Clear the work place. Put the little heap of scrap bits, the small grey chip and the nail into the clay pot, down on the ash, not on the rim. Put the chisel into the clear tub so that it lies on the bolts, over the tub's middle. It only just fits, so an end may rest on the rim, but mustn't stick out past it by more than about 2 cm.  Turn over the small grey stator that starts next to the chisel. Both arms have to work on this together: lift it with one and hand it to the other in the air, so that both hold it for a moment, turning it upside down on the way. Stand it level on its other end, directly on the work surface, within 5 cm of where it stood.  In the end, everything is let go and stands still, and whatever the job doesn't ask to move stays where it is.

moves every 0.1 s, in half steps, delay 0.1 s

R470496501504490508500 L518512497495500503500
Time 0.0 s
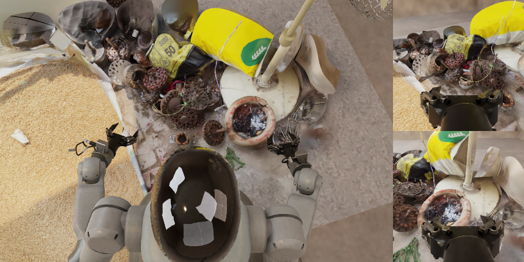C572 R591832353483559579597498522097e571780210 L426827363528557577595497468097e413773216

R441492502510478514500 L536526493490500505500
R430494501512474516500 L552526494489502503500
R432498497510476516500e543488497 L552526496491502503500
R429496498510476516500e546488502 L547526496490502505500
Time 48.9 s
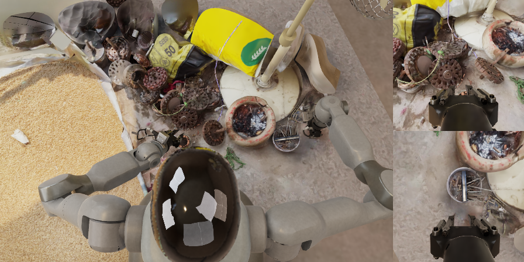C572 R629836354510599500496500600034e636725271 L480856365536574557584500446026e386761276

L437534526499494502500
L437538532
L442540538
L447542542e511510504
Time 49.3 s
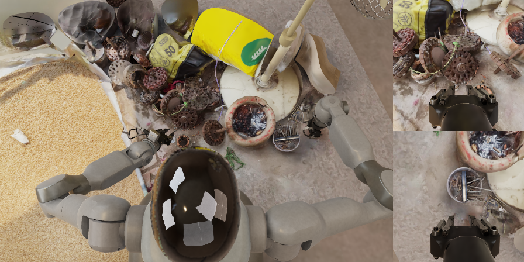C572 R629836354510599500496500600034e636725271 L469863370535574557586499448026e385760275

L449546542e515514505
L458542539
L460536533
L467526529
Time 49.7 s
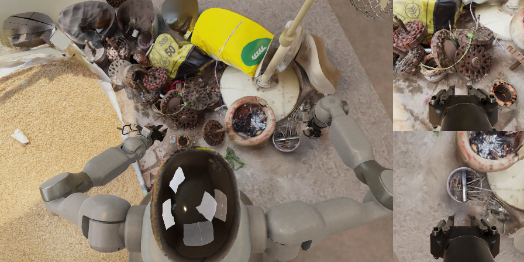C572 R629836354510599500496500600034e636725271 L461871377534575557586500449026e388762277

L482516515
L485514514
L489512515
L484512516
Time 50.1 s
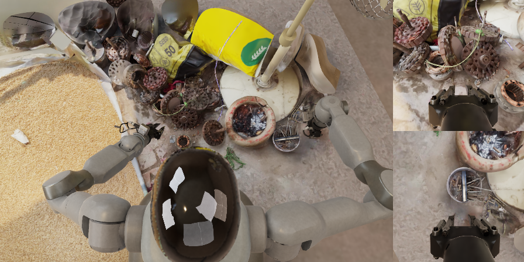C572 R629836354510599500496500600034e636725271 L457875380534575557586500449026e389763279

L487510513
L492508512
L492506512
L490506511
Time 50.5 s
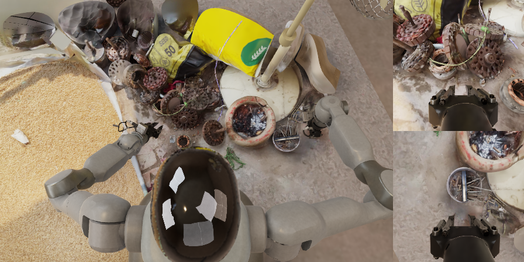C572 R629836354510599500496500600034e636725271 L455877382534575557586500449026e390763280

L492508512
L496504507
L499500504
L501498503
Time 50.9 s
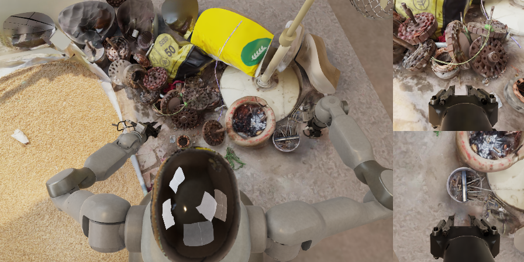C572 R629836354510599500496500600034e636725271 L454878383534575557586500449026e391764280

L501498503
L501498504
hold
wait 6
L510516516500504500486
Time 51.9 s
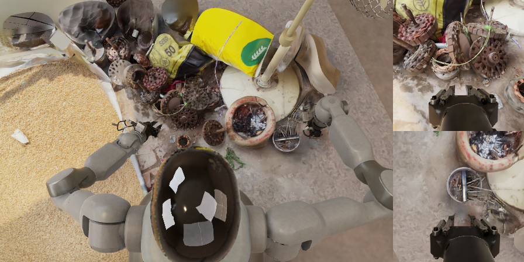C572 R629836354510599500496500600034e636725271 L454878383534575557586500449026e393765282

L519532533500508500486
L517540539500506500489
L505542535
L499536523
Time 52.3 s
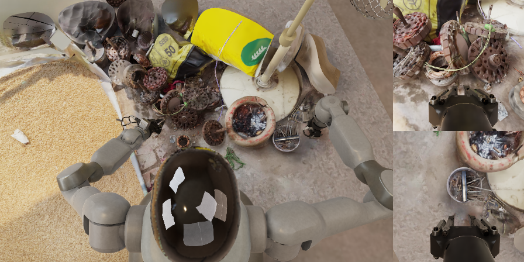C572 R629836354510599500496500600034e636725271 L459884390537574556583500445013e399768287

L501524515
L497514510
L498510506
L499508504500500500493
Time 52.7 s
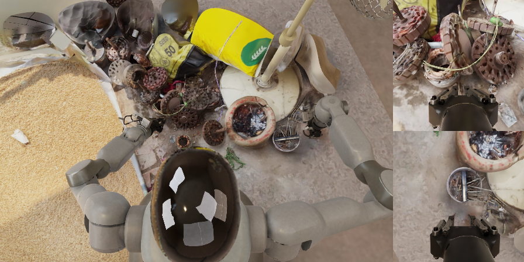C572 R629836354510599500496500600034e636725271 L459887392537574556584500445013e404770290

L498508499500500500494
L497508495499500502491
L495506496
L497504497
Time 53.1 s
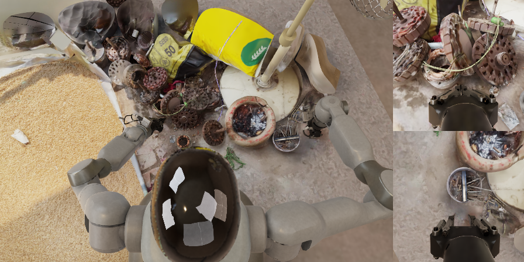C572 R629836354510599500496500600034e636725271 L460888393537574556583500445001e404770290

L497504495
L497504495
L493492489
L487480481
L489448456
L495420436
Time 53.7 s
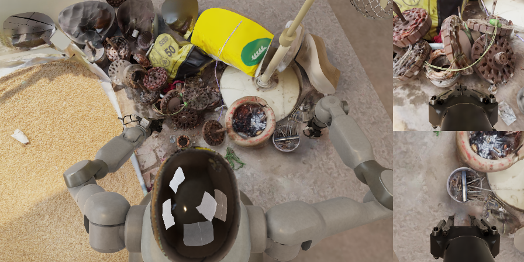C572 R629836354510599500496500600034e636725271 L457883389535575556584501446001e399767287

L511440453
L521474481e488498479
L511496497e504508489
L499502496
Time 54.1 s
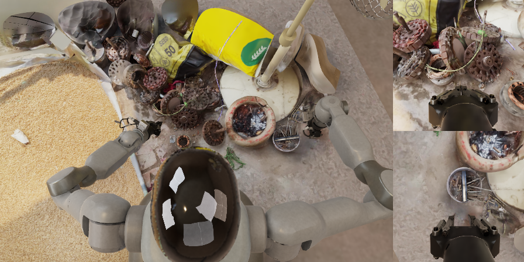C572 R629836354510599500496500600034e636725271 L458876384537574556583501445001e392764281

L499502497
L497504495
L497504495
L499504496
L499502497
L499502497
L499502497
L499502497
L499502497
L522472469498510499500
L548444442498520499500
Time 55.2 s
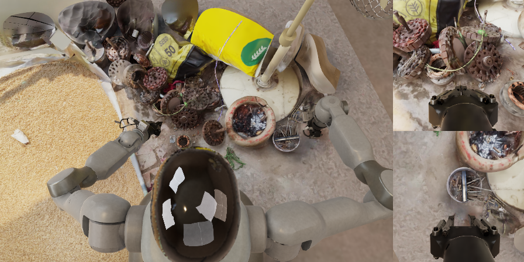C572 R629836354510599500496500600034e636725271 L459874382537575555582500443001e390763280

L563430436501524498500
L566434439501524498500
L561446448501520498500
L555454459501518498500
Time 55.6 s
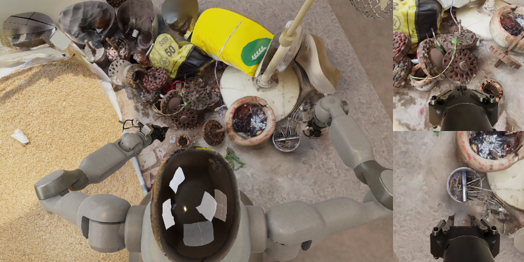C572 R629836354510599500496500600034e636725271 L472861369547575548572500430001e384758278

L557462466501516498500
L559466475503514499500
L565470481503510497500e511514497
L568474484503508497500e517520499
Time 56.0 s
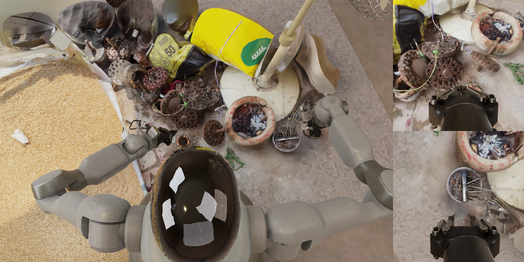C572 R629836354510599500496500600034e636725271 L482856364551574544566500424001e384757278

L573480490501508496500
L571486494501508496500
L572486498503506497500
L568488497503506497500
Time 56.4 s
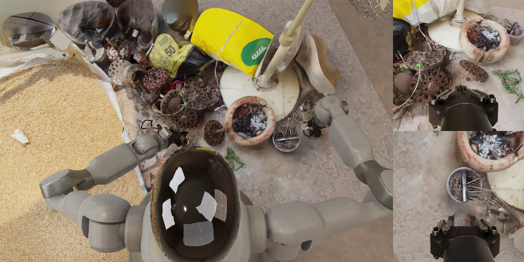C572 R629836354510599500496500600034e636725271 L498853362555572542561499421001e390762280

L571488495503506497500
L570488497503506497500
L570490497501508496500
L568490499503506497500
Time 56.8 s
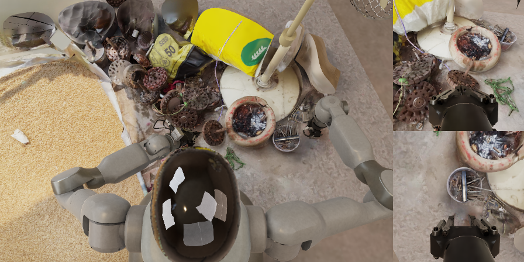C572 R629836354510599500496500600034e636725271 L512850361559570541557499418001e397767284

L565490500503506499500
L568492497501506498500
L567490501503506497500
L568490499503506497500
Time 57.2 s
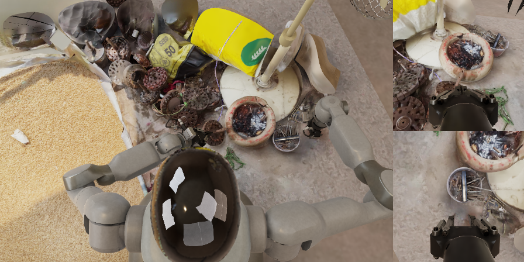C572 R629836354510599500496500600034e636725271 L525849361562568539554499416001e403770287

L568492497503508499500
L568490499503508497500
L567492501503506497500
L566494498503506499500
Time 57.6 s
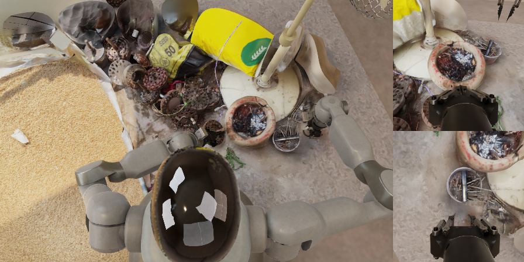C572 R629836354510599500496500600034e636725271 L539847360565566537550499413001e412773291

L568496503503506499500e548504532
L567502509503506497500e550502535
L564514516
L561524520
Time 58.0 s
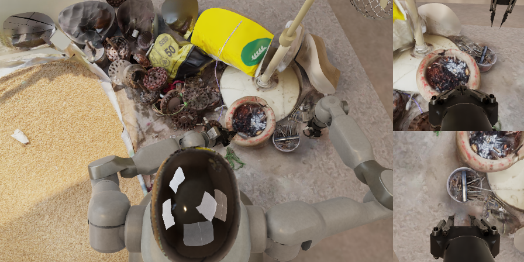C572 R629836354510599500496500600034e636725271 L553847361568564536546500411001e423775296

L555532526
L549538530
L543544535
L543544535
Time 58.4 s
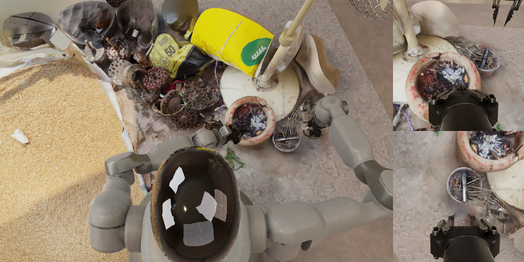C572 R629836354510599500496500600034e636725271 L565853365568564535546500411001e437776300

L541544536
L541546536
L529536528
L516528522
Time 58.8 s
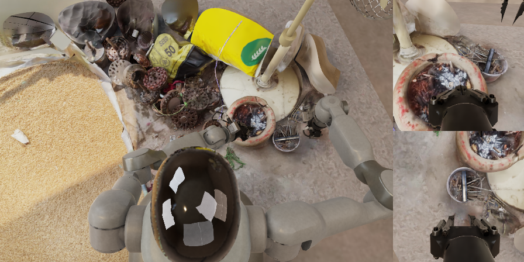C572 R629836354510599500496500600034e636725271 L575860371569564535546500411001e449775303

L502516513499500502520e518490514
L499506508500500500520e505492512
L498498506502500501516
L497502503500500500505
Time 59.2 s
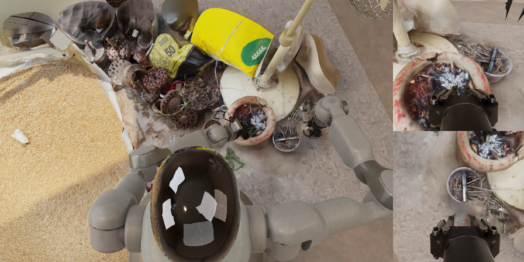C572 R629836354510599500496500600034e636725271 L575863372568564535546500411018e454774304

hold
hold
L499498504
L473460487
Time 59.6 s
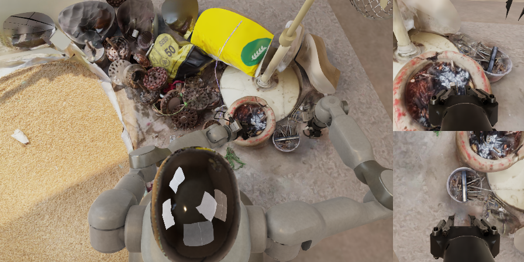C572 R629836354510599500496500600034e636725271 L575863372568564535546499411019e450774304

L447424468
L466440474
L506468481
L512490489
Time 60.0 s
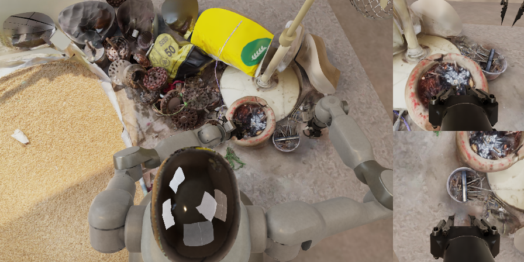C572 R629836354510599500496500600034e636725271 L568853369568564535546500411019e440774304

L501502496
L499504497
L499504497
hold
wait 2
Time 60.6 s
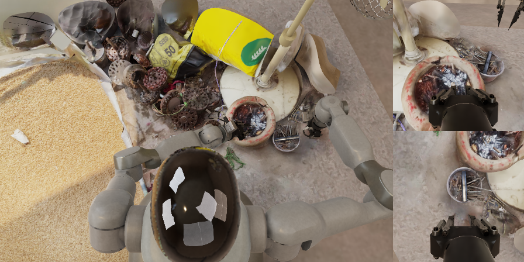C572 R629836354510599500496500600034e636725271 L568853369568564535546500411019e438774303

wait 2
L475490488
L451480476
L438474470
L447466468
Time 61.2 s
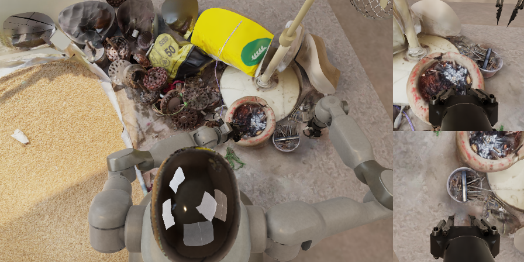C572 R629836354510599500496500600034e636725271 L559851365568565535546500411019e431774301

L449466469
L444470472
L438478478500500500521
L436484484500500500521
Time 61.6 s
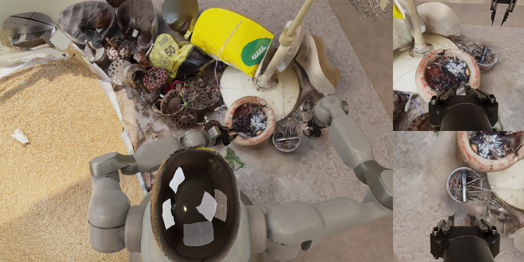C572 R629836354510599500496500600034e636725271 L547847360568565535546500411024e417772297

L435492494500500500515
L434498498499498502500
L432502503
L435506506500498500500
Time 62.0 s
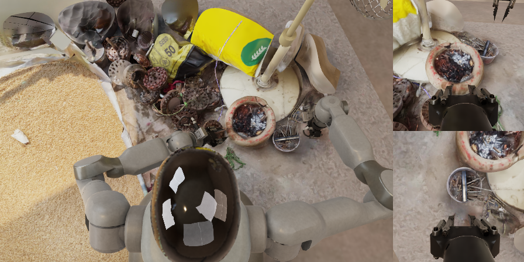C572 R629836354510599500496500600034e636725271 L533847359566566536547500412039e406768294

L432510510499496502500
L432510508
L434508508499498502500
L430510509
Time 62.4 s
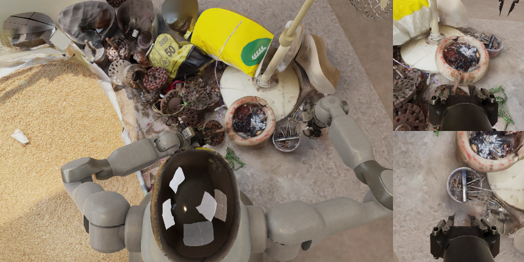C572 R629836354510599500496500600034e636725271 L519849361564567537549500413039e398764291

L432510508497498501500
L430512509
L431510512499496502500
L429514513
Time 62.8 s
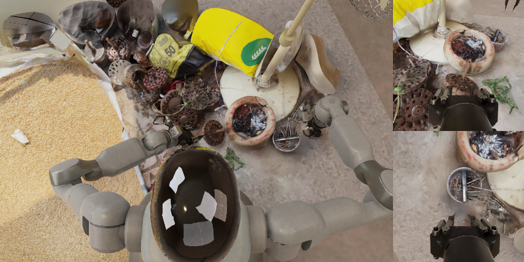C572 R629836354510599500496500600034e636725271 L503852363563568537551500414039e390759288

L432514510
L429516511499498502500
L429522513499496504500
L433524512e487494481
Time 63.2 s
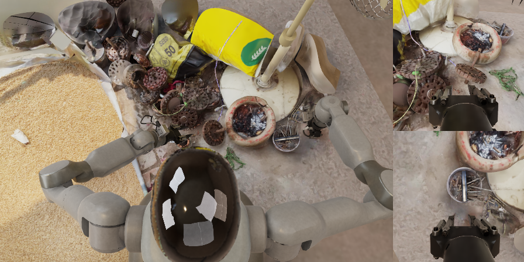C572 R629836354510599500496500600034e636725271 L491855365562569538552500415039e386756286

L435532513499498502500e493500483
L434538517
L440544516
L439548518
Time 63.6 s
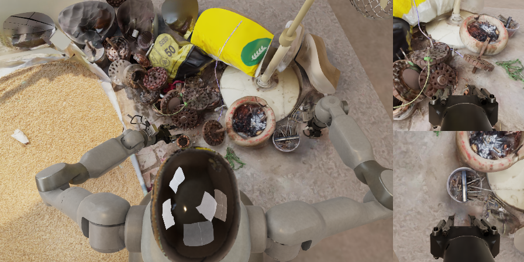C572 R629836354510599500496500600034e636725271 L479861368561569538553500415039e385756284

L447548514
L460542512
L470534509
L483520507
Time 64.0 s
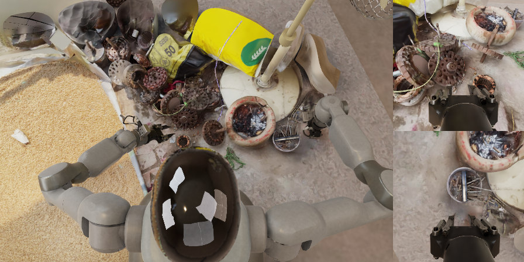C572 R629836354510599500496500600034e636725271 L471870370561569538553500415039e387758284

L486516506
L489514507
L485516508
L487512508
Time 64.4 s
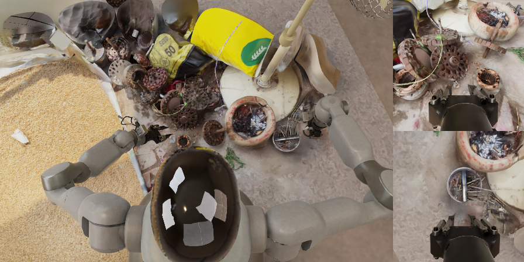C572 R629836354510599500496500600034e636725271 L467873371561570538553500415039e388759285

L492510506
L494508506
L492508506
L492508506
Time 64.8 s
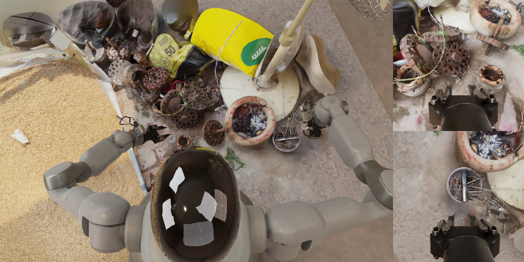C572 R629836354510599500496500600034e636725271 L466875372561570538553500415039e389760285

L494504504
hold
L503498503
L503498503
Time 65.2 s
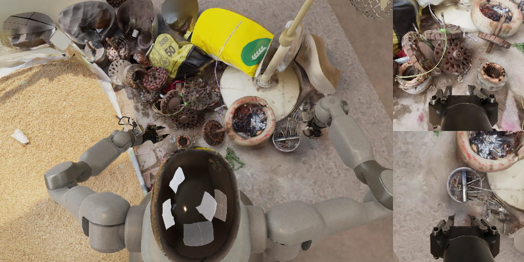C572 R629836354510599500496500600034e636725271 L465876372561570538553500415039e390760286

L503496503
L503496503
L503496503
L503496503
L504496501
L504496501
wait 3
L517516512
L535532522500502500500
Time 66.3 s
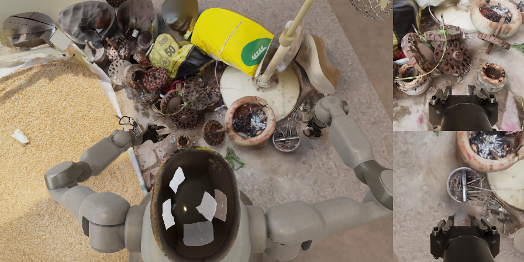C572 R629836354510599500496500600034e636725271 L465877373560570539553501415039e392761287

L545542525
L536546526
L515536518
L506524508
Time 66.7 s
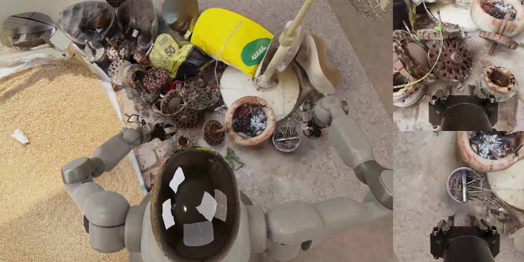C572 R629836354510599500496500600034e636725271 L475884377562569538552500415039e401766291

L496512505499500502495
L497504501500502500495
L501500503500500500492
L497502501500500500492
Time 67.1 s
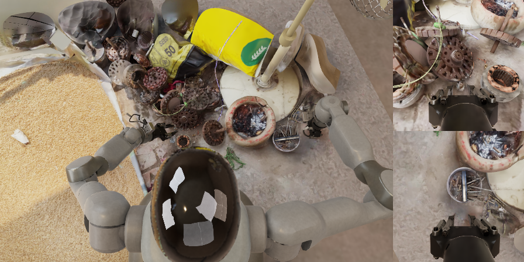C572 R629836354510599500496500600034e636725271 L474886378561570537552500415033e403767292

L500500500500500500492
L500500500500500500492
L500500500500500500492
L500500500500500500492
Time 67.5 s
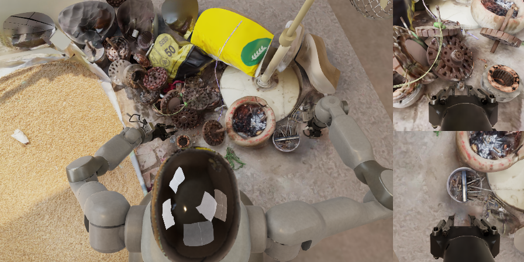C572 R629836354510599500496500600034e636725271 L475886378561569537552500414024e403768292

L500500500500500500492
L500500500500500500492
L500500500500500500492
L500500500500500500495
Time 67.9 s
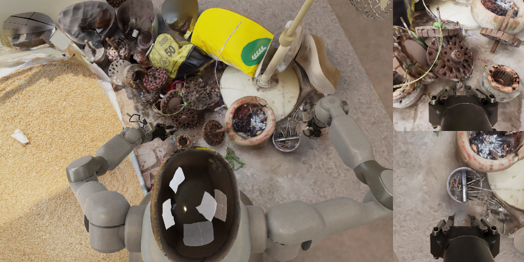C572 R629836354510599500496500600034e636725271 L475886378561569537552500414020e403767292

L500500500500500500495
L491490495500500500506
L482478490
L462446480
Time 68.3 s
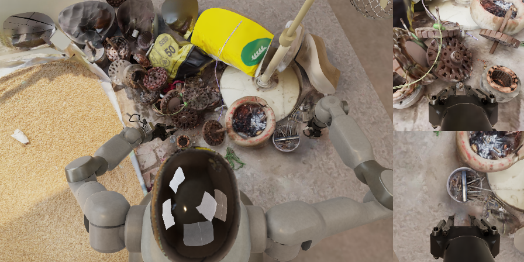C572 R629836354510599500496500600034e636725271 L473883377561570537551500414020e399765291

L452418468
L473440479
L505476491e487496483
L517498493e505510491
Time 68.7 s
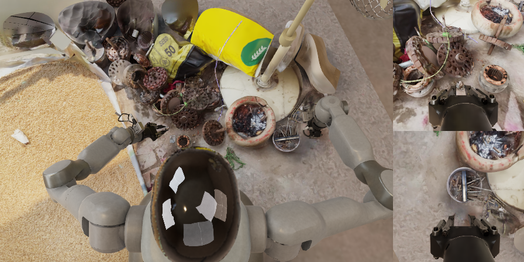C572 R629836354510599500496500600034e636725271 L466873374561570537552501414020e389759286

L503502497
hold
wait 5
L530466484497502503500
L562432471496504507500
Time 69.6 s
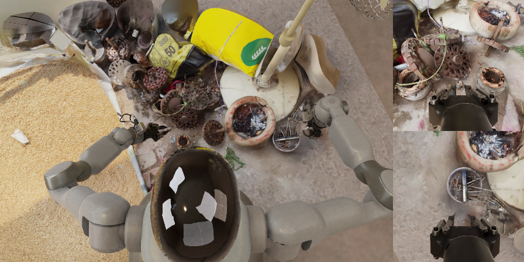C572 R629836354510599500496500600034e636725271 L468871371559573536552500415020e388759285

L591414471499506504500
L594420476499506502500
L584438481
L573450490501504498500
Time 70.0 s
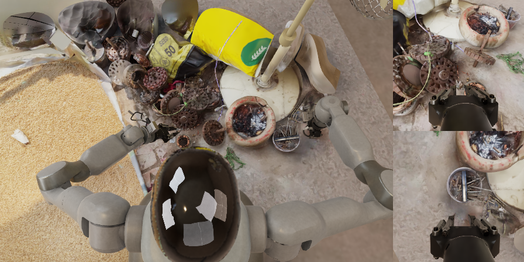C572 R629836354510599500496500600034e636725271 L484858366558575533550500413020e387757285

L572462492501504496500
L576466493504502495500e521524500
L578474493504502495500e528528498
L578478493502502492500
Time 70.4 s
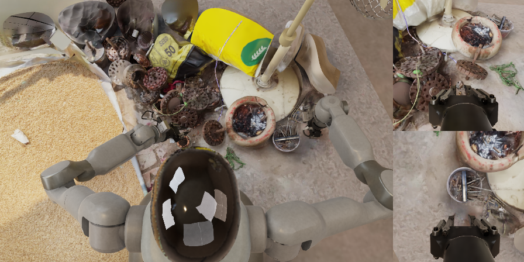C572 R629836354510599500496500600034e636725271 L499853365561572533548500412020e390760286

L575480495502502494500
L573482496504500495500
L577480497504502495500
L576482493502502494500
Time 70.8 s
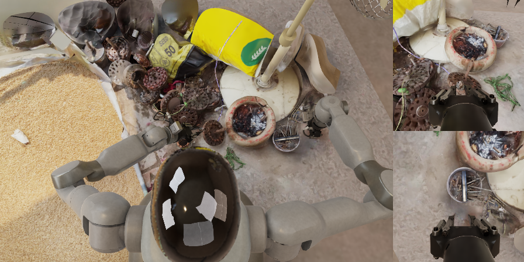C572 R629836354510599500496500600034e636725271 L513850364563570534548500412020e397765288

L573484496
L574482499504502495500
L577480497504502495500
L572484498504502495500
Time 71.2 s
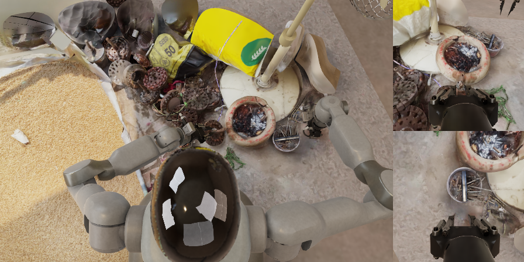C572 R629836354510599500496500600034e636725271 L526847363565567534547500412020e404769290

L573488502504502495500
L572494506
L572504512503500497500
L570512518
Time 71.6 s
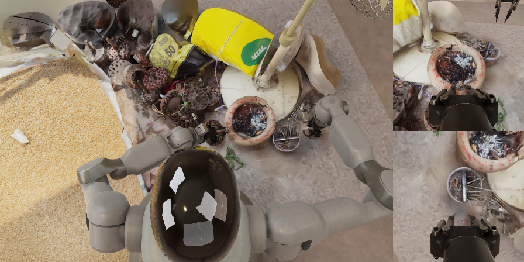C572 R629836354510599500496500600034e636725271 L541845363568565535546500411020e415773293

L559528525
L557532533
L552538535
L547544536
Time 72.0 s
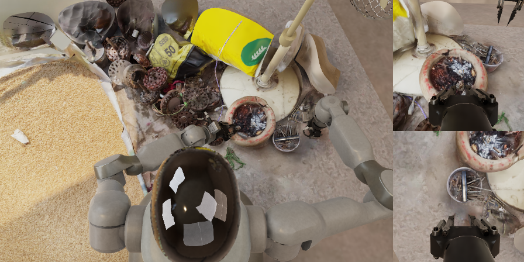C572 R629836354510599500496500600034e636725271 L554851368568564535546500411020e428776297

L545546536
L545546536
L535534528
L520526521e541488524
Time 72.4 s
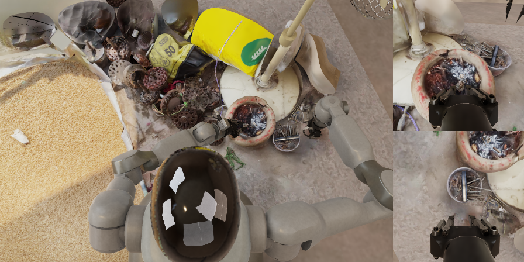C572 R629836354510599500496500600034e636725271 L564860374568564535546499411020e441776301

L506512513500500500516e517490518
L499504510502500501516
L501498504500500500512
L501498503
